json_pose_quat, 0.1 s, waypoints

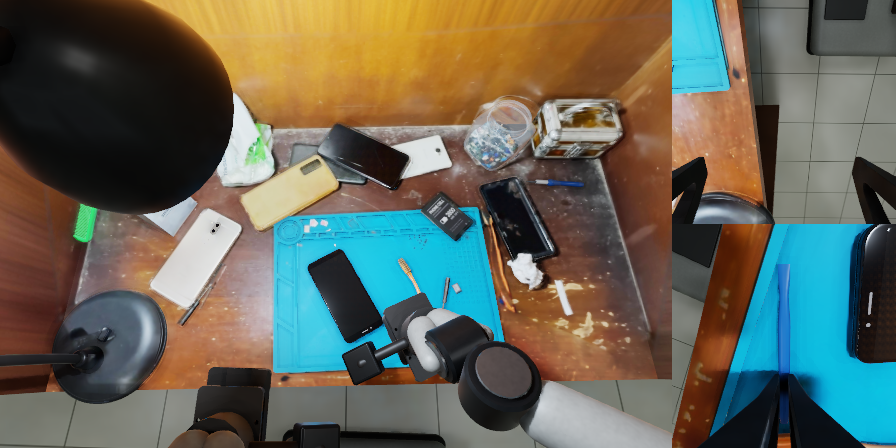R 417 -33 18, -4 6 -100, 91 42 -1, 5. L 308 179 137, 1 0 -100, -100 1 -1, 89. Camera 373 69 635, 37 2 -93, 2 -100 -1
{"right": {"position": [0.417, -0.033, 0.018], "rotation": [0.034, -0.538, -0.842, -0.014], "gripper": 0.005}, "left": {"position": [0.308, 0.179, 0.137], "rotation": [0.006, -0.703, 0.711, -0.003], "gripper": 0.089}}

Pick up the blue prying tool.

{"right": {"rotation": [0.032, -0.538, -0.842, -0.017], "gripper": 0.000}, "left": {"position": [0.306, 0.179, 0.136], "rotation": [0.002, -0.704, 0.711, 0.000]}}
